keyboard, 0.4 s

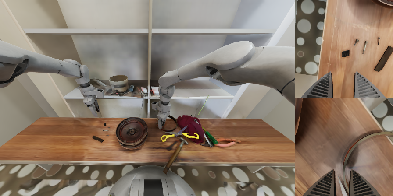R 115 585 477, 1 100 0, 63 0 78, 29. L -400 495 534, 0 100 0, 14 0 -99, 42. Base. Camera 633, 0 55 84, 100 0 0

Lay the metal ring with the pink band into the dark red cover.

R> a2 f4
